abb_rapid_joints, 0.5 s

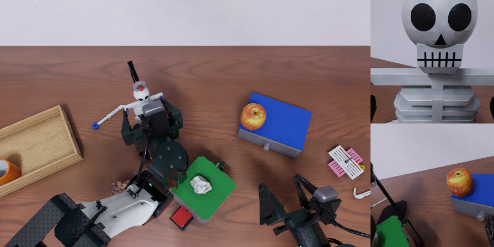R joints -2 2 2 -4 -21 18, 233 -202 185, 94 32 -6, 28 -90 -34, 96. L joints -41 105 45 58 -63 -2, 411 98 206, 92 39 0, 39 -92 -1, 84. Camera 74 -4 803, 44 1 -90, 0 -100 -1
T_ROB_R: MoveAbsJ [-1.6,2.5,2.0,-3.7,-21.0,18.3], vmax, fine, tool0;
T_ROB_R: g_MoveTo 96.2;
T_ROB_L: MoveAbsJ [-41.4,104.9,44.8,58.3,-62.8,-2.2], vmax, fine, tool0;
T_ROB_L: g_MoveTo 84.4;

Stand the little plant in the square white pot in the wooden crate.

T_ROB_L: MoveAbsJ [-47.8,98.3,41.0,50.9,-67.0,-6.7], vmax, fine, tool0;
